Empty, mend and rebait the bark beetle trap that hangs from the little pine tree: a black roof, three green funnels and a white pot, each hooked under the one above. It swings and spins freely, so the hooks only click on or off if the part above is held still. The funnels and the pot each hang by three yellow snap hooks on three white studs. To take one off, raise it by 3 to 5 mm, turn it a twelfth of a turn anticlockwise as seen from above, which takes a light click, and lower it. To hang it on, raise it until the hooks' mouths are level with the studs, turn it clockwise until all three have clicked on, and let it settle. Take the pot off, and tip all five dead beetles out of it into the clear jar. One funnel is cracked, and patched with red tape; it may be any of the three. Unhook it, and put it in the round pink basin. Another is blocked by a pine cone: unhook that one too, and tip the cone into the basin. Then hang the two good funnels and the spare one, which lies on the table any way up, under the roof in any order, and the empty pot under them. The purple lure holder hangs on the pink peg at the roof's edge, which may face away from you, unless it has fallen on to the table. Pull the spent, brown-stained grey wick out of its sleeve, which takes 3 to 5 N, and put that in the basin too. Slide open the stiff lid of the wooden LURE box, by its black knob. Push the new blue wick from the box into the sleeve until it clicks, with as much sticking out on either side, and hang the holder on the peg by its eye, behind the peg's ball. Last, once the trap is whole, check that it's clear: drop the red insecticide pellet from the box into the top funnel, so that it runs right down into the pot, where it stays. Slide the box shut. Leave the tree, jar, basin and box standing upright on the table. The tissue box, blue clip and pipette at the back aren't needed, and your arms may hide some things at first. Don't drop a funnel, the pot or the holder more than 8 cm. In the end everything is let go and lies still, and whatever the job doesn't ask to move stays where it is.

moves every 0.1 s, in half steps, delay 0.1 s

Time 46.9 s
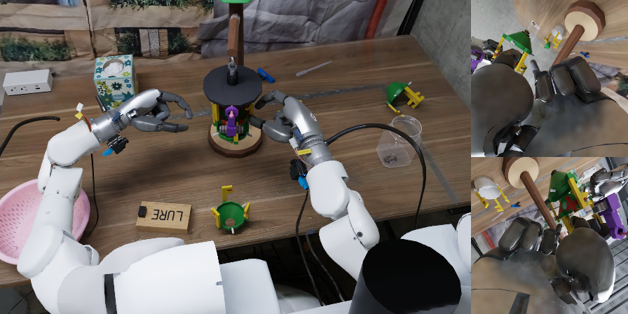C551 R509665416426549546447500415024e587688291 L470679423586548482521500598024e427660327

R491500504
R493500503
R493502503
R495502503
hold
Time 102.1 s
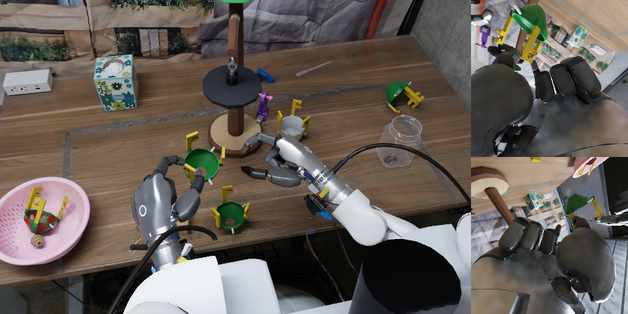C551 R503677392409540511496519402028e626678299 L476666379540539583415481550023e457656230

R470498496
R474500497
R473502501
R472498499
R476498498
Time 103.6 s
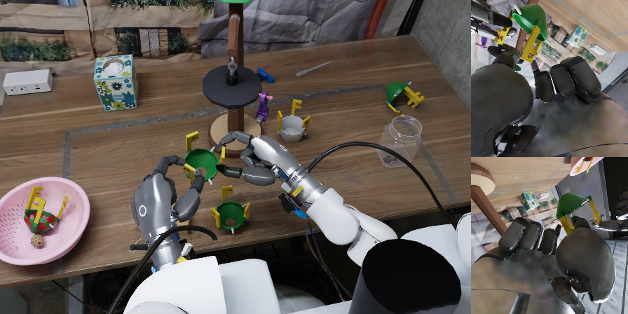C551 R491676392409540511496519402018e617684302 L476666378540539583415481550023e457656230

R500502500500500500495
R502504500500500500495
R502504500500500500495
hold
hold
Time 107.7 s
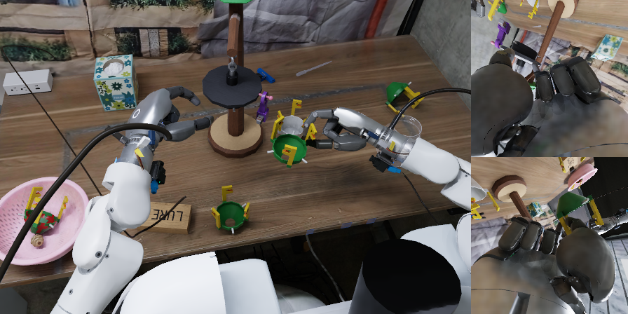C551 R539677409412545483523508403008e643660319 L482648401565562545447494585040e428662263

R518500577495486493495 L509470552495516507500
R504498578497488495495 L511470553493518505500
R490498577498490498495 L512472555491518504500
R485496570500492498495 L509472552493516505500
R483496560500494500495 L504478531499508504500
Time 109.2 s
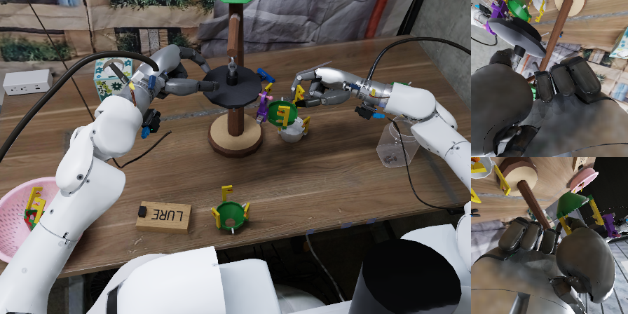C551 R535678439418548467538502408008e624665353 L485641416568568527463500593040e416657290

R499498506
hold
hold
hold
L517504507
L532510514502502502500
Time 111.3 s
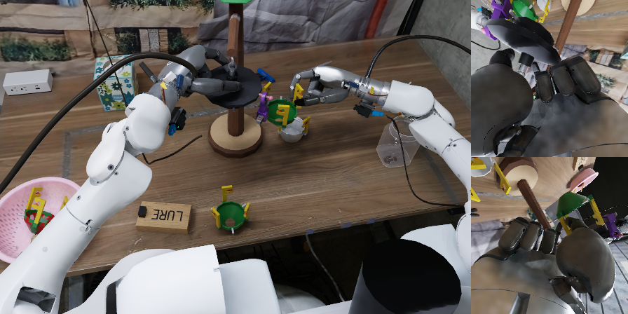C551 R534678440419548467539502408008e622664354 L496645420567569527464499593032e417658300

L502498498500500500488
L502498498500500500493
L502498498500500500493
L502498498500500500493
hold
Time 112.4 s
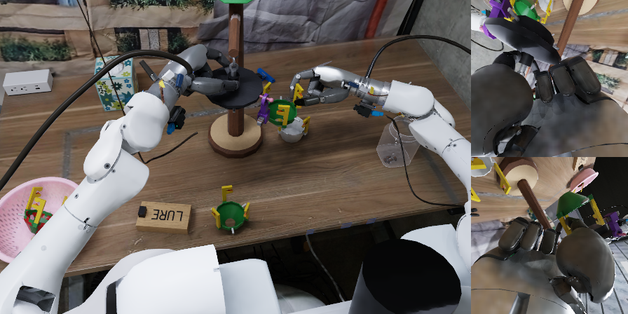C551 R534678440419548467539502408008e622664354 L497645420569569522471498596022e417657300

L493498503498536500490
L495498503500536500490
L497498506500536500490
L499498506500536498490
L499498506500536498490
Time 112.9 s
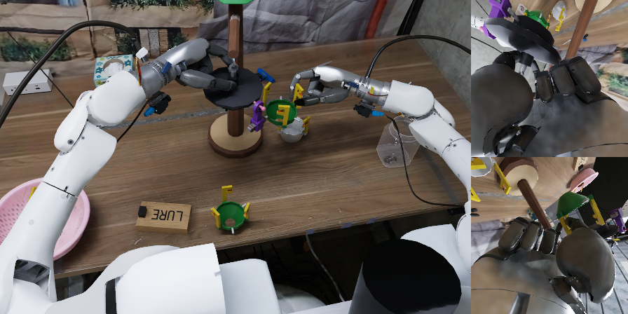C551 R534678440419548467539502408008e622664354 L497645420572569499503498600022e416655307

L499498506500522500490
L499498506500508500490
hold
hold
hold
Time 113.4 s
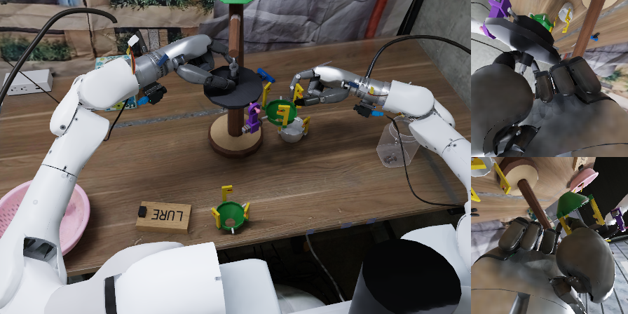C551 R534678440419548467539502408008e621664355 L497645421572569490516498599022e418655315

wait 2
R470500498500490500495
R440500495500478502495
R431498497502476502495
R436496496500482502495
R436496492500486502495
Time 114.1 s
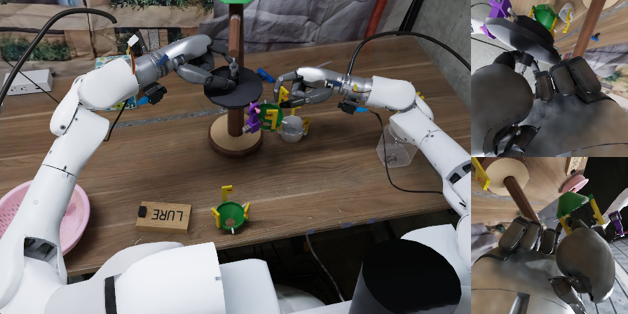C551 R524678438423547456551502414008e612664362 L497645421572569489516498599022e418655315

R451498489500490500495
R455500481500494500495
R457500478
R455500471500496500495
R471502478
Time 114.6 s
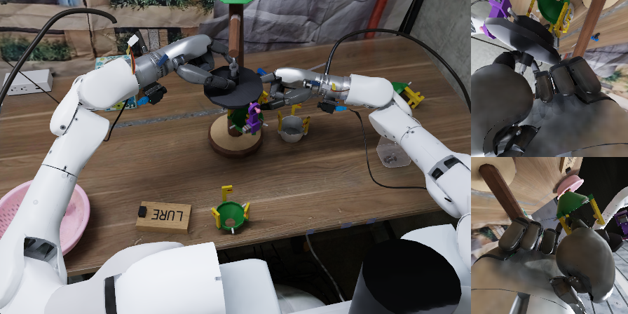C551 R512678434426547452556503417008e606664365 L497645421572569489516498599022e418655315

R477500483
R478502486
R481502484
R486502489
R490502490
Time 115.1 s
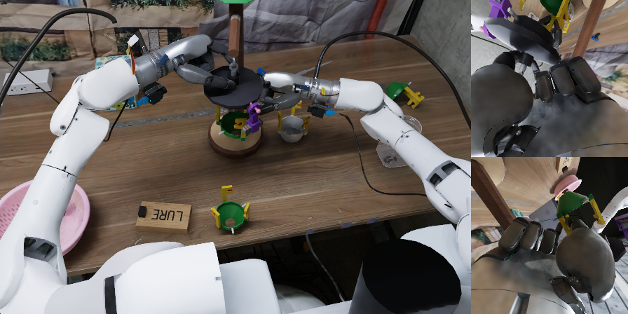C551 R506677430426547451557503418007e606666363 L497645421572569489516498599022e418655315

R489504492
R489504492
R489502492
R491502492
R497504495
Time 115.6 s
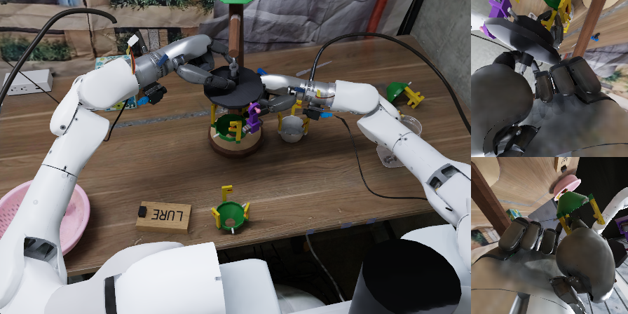C551 R503677428426547451557503418007e607667362 L497645421572569489516498599022e418655315

R500504500
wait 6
R506480499498512500495
R513460498498524500495
R512448490500516500495
R505446487
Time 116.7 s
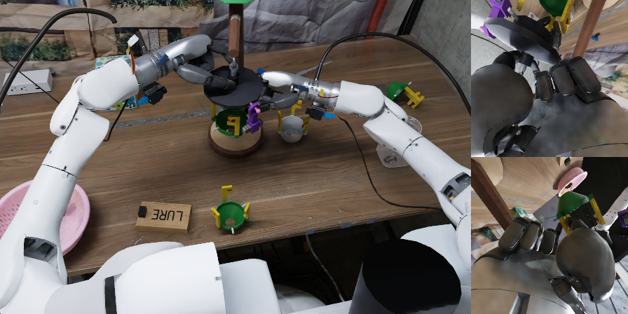C551 R504673429422547458548501412007e613669357 L497645421572569489516498599022e418655315

R501454494
R502464498
R503476496500506500495
R503482496500512500495
R506492491500522500495
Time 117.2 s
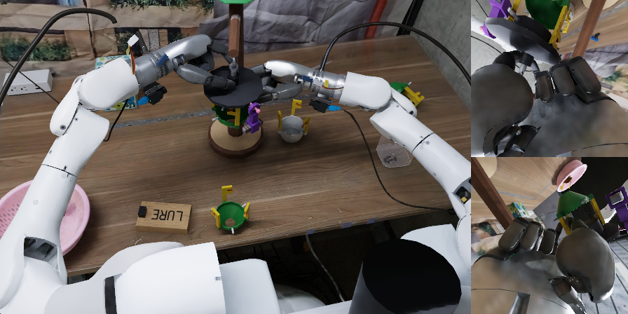C551 R505665428421547461545501411007e618668353 L497645421572569489516498599022e418655315

R506496487500528502495
R507498483500530502495
R507500483498530500495
R507498483498530500495
R505498483500530500495
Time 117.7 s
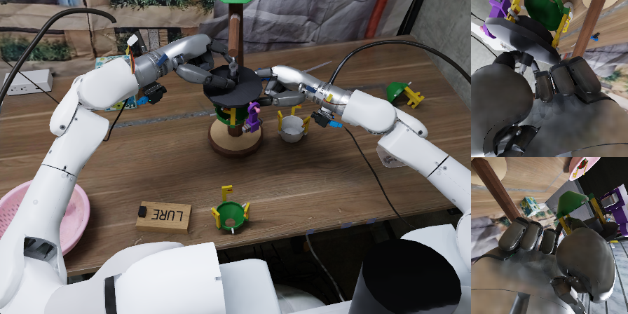C551 R506664426413546482521501402007e626671341 L497645421572568490516498599022e418655315

R505500483500530502495
R504500480498530502495
R502500480496530501495
R501500482498530502495
R500504490500514502495
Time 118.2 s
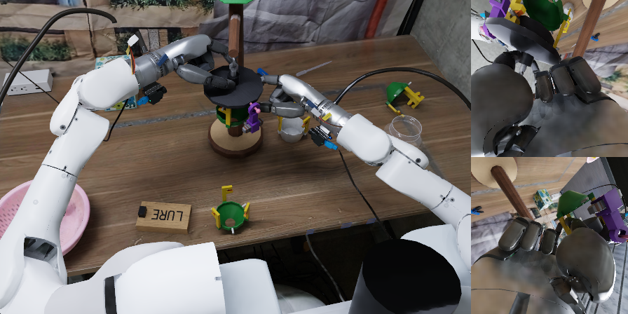C551 R507664423411546506493500400007e628674329 L497645421572568489516498599022e418655315

R496508491498498502495
R495506495498494500495
R497504495
R497502495
R497502495
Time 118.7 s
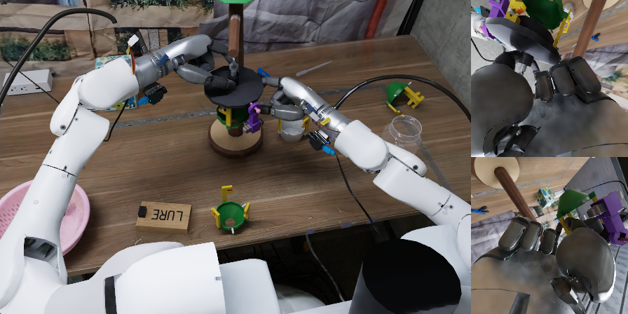C551 R507665423411546508491500400007e627675327 L497645421572568489517498599022e418655315

R497502495
R497502495
R497502495
R499502496
R499502496
R498502498
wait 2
R498500498
R498500498 L500500500500500500527
R498502498 L500500500500500500527
L500500498500500500517
L505502495
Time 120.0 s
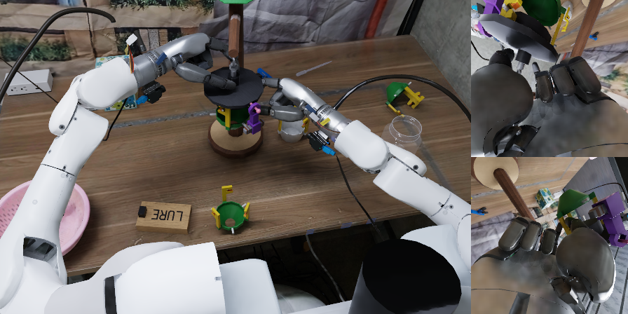C551 R507665422411546507492500400007e627675327 L496644421572569491515497599042e418655315

L505502495
L505502495
L505502493
L505502493
L505502495
L482494501
L458488504
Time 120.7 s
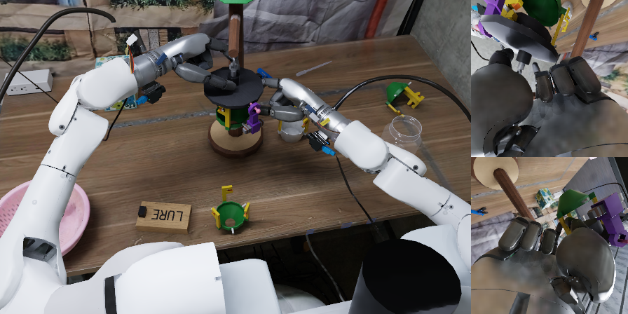C551 R507665422411546507492500400007e627675327 L496644421572569490516498599042e417655314

L441484501500496498500
L439484491500492498500
L448496462501486496500
L458506439501482492500
L476516441499486494500
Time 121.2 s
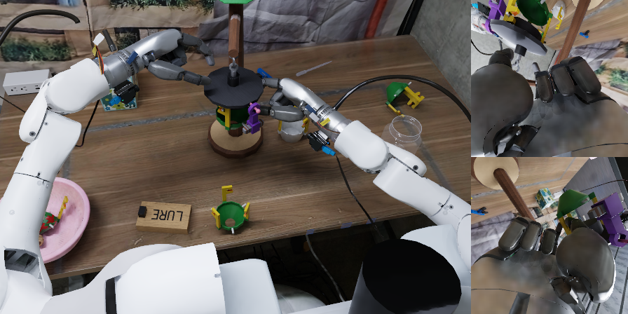C551 R507665422411546507491500400007e627675327 L483640418575567497508495600042e415652307

L482530444497486495500
L482532444497484493500
L483550440498482491495
L487564441498482491495
L494550456497488493500
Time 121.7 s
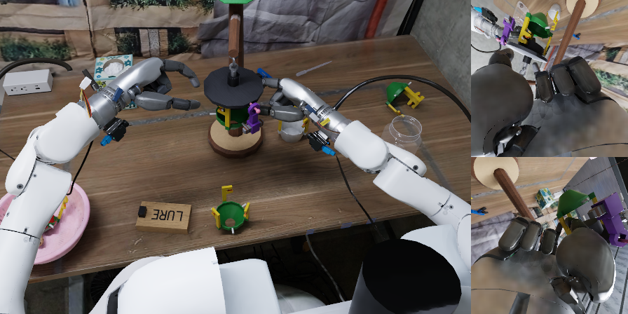C551 R507665422411546507491500400007e627675327 L477646406577563510492494600041e416655284

L499552463497490495500
L500560465499488496500
L503570462497488493500
L505572464497488493500
L506574467497488493500
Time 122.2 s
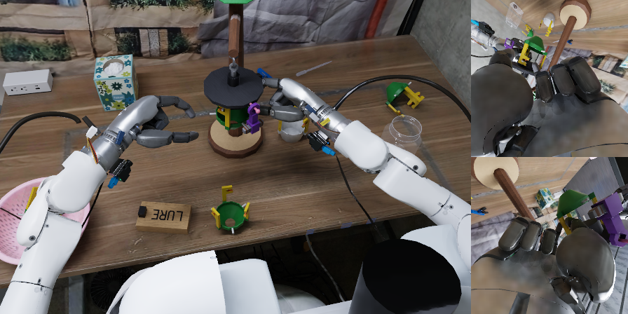C551 R507665422411546508491500400007e627675327 L475659399578560519481494598040e424660268

L508574467497490493500
L510576467497490493495
L508578469498488491495
L509570471496490491500
L509570471495490493500
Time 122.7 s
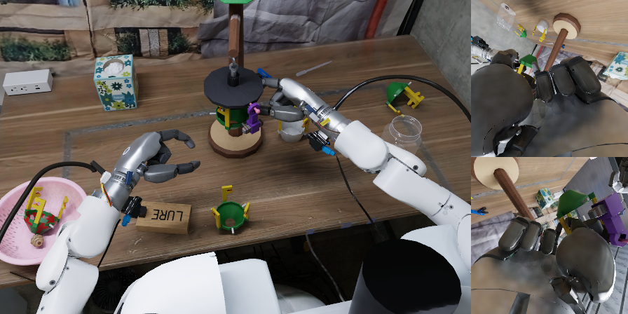C551 R507665422411546508491500400007e627675327 L476676392577557528470494595035e433664257

L507572473497490495500
L509568473497492493500
L507568473497490493500
L507570471499488494500
L509566473497490493500
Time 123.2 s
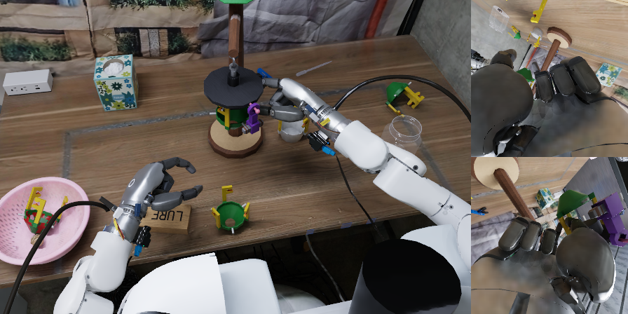C551 R507665423411546508491500400007e627675327 L476691387576555535461495592035e440666251

L509568473497490493495
L509570473499490494495
L509568473497490493500
L509568475497490493500
L509564475497490493500
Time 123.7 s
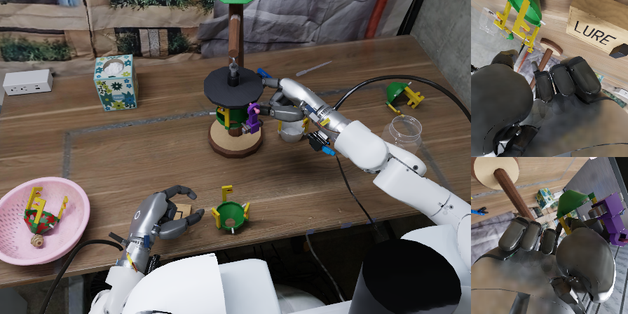C551 R507665423411546508491500400007e627675327 L476707381574553542452497588030e448669248

L509564475497490493500
L509538485499494496500
L508530489499496496500
L508526491
L508532489498496498500
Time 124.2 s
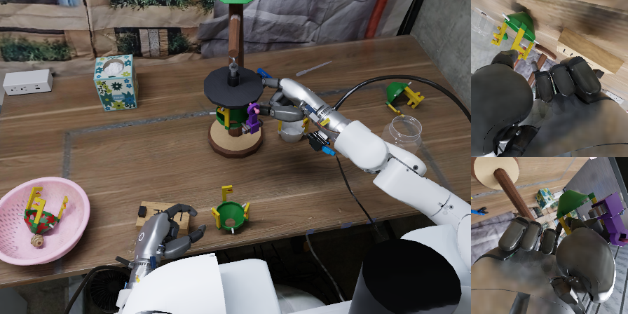C551 R507665423411546508491500400007e627675327 L476718377572551547446499584030e453671247

L508526491
L508518491501496496500
L507516493
L507516493
L507514495498498498500
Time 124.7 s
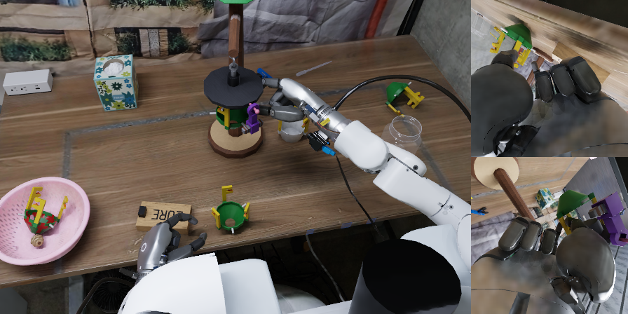C551 R507665423411546508491500400007e627675327 L477723375571550549443499582030e455672248

L507514495
L509512496
L507508495
L506500499
L506498499
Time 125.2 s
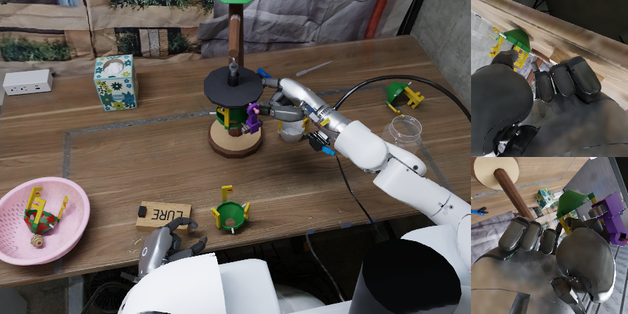C551 R507665423411546508491500400007e627675327 L477726375571550550442500582030e456673248

L506500499
L506500499
L506498499
L506498499
L506498499
L506498499
L506498499
L506500499
L504500501
L504500501
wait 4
L517500509500494500500
L534502516500490500500
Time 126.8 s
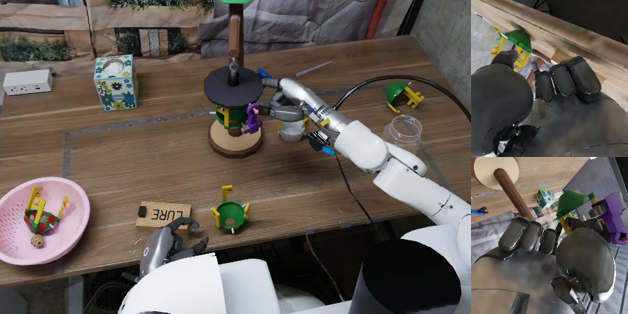C551 R507665423411546508491500400007e627675327 L478726375570550550442500581030e457673248

L531498510500494498500
L524500511500496500500
L522502514500496502500
L526498513500496500500
L520496514
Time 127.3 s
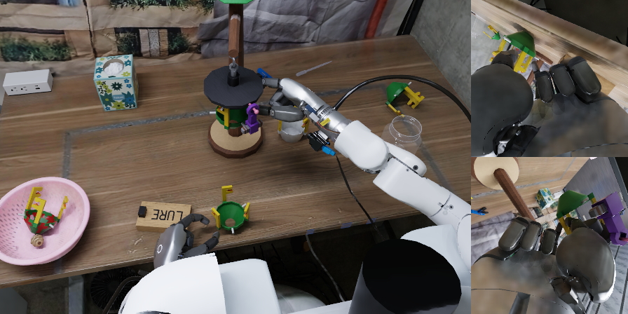C551 R507665423411546508491500400007e627675327 L484727378568551553438500579030e463675247

L514498511
L512498510
L512498510
L512498512
L509498508
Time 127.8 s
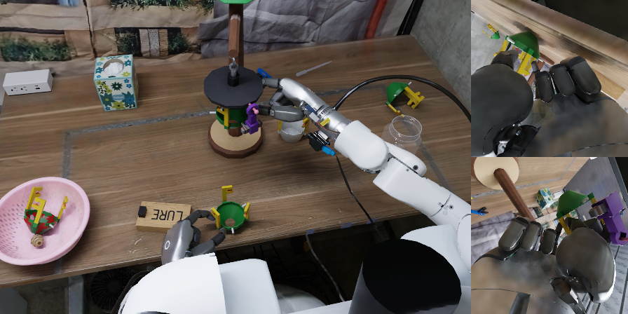C551 R507665423411546508491500400007e627675327 L488726381567551554437500578030e465676248

L505498505
L505500505
L503500505
hold
L500500500500500500470
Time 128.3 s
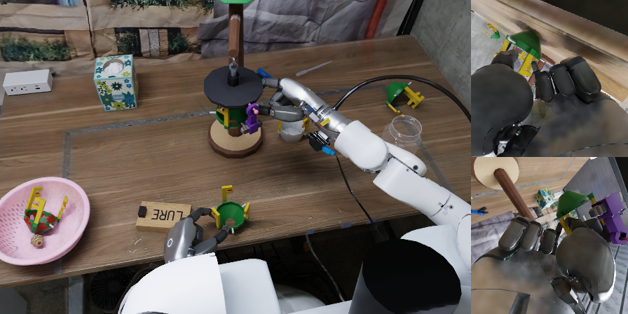C551 R507665423411546508491500400007e627675327 L489726382567550554437500578030e466676249

L500500500500500500470
L500500500500500500495
L500500500500500500495
L500500500500500500495
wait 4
L497476504
L495450507
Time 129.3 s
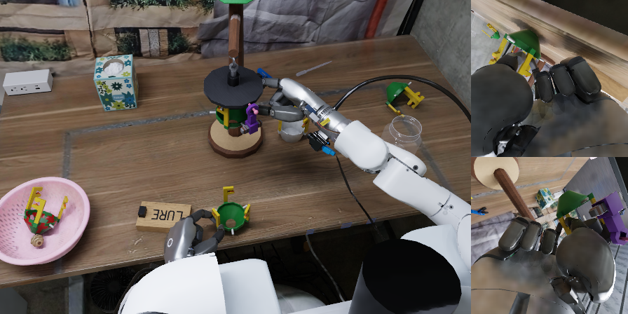C551 R507665423411546508491500400007e627675327 L489726382567551554438500578007e465676249

L479424527502502500495
L464420542
L453414556502504502495
L454410561502504502495
L454408563503504505495
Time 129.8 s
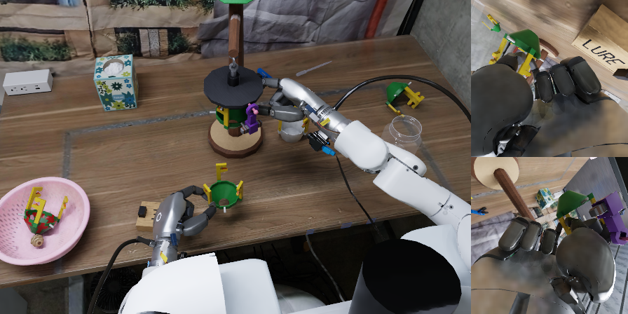C551 R507665423411546508491500400007e627675327 L483709390569551551440502580007e462675249

L456410561505504505495
L475426558504504503495
L492440555
L519460548
L535474541
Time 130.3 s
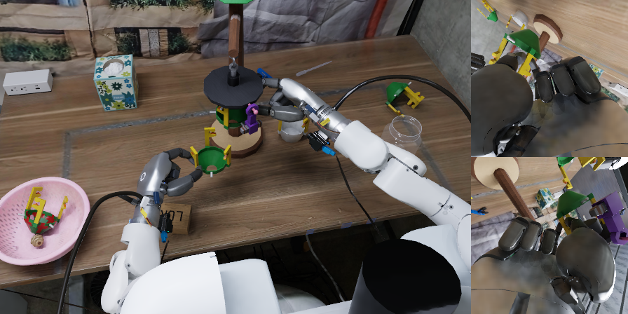C551 R507665423411546508491500400007e627675327 L477693404569552550442500581007e456678257

L543486532
L536492525
L529494520
L521496516
L518496513
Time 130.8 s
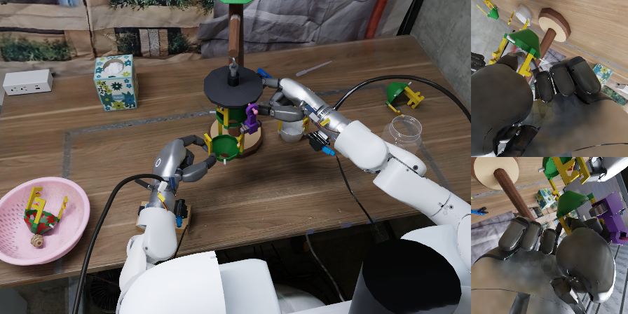C551 R507665423411546508491500400007e627675327 L485691410570552550442500582007e458681262

L514498511
L513498508
L512500510
L512500510
L509500508
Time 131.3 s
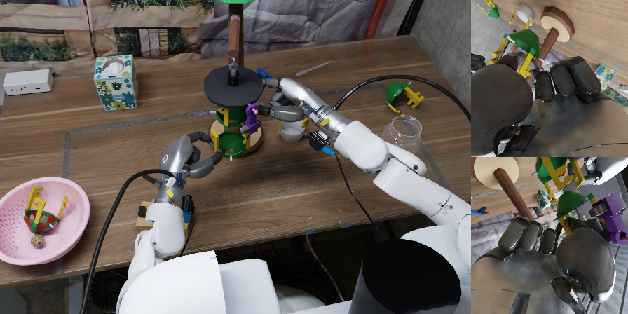C551 R507665423411546508491500400007e627675327 L489691413570552550442500582007e459683265

L504500503
hold
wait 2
L497480506502508502495
L494460509502516502495
L490444510502512502495
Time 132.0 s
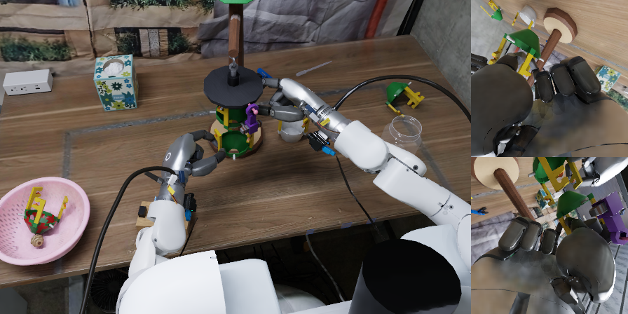C551 R507665423411546508491500400007e627675327 L490690413572552546446500584007e458683266

L490440508
L497452504
L498462502
L498474502502506500495
L495480503502512500495
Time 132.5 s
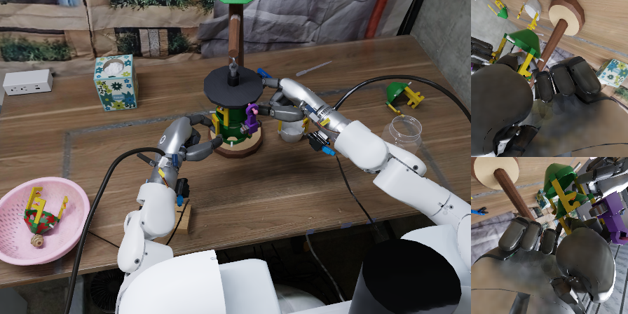C551 R507665423411546508491500400007e627675327 L489680414573552544449500586007e454683270

L490490508502520502495
L488494512500528502495
L487496516500530502495
L487496516502530502495
L489496516502532502495
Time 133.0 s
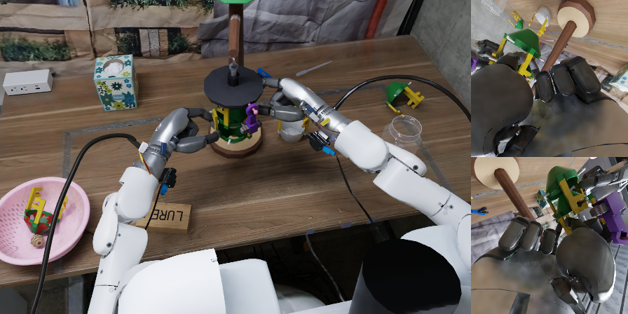C551 R507665423411546508491500400007e627675327 L489678416581551527468500595007e445681279

L491498517502532502495
L492498519502530502495
L492498519500530502495
L492498519500530502495
L495498517500532502495
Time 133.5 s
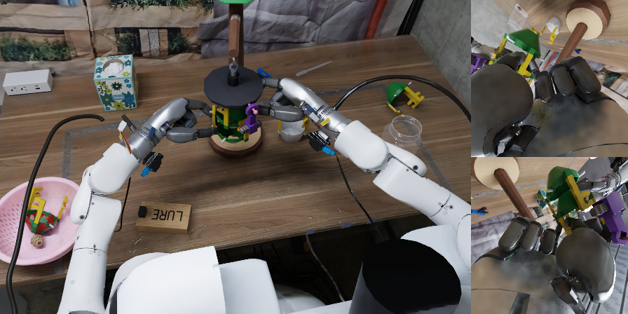C551 R507665423411546508491500400007e627675327 L487678418586552504496500600007e437678296

L498500512502516502495
L498504510502498502495
L498504502500494500495
R497500495 L498504500
hold
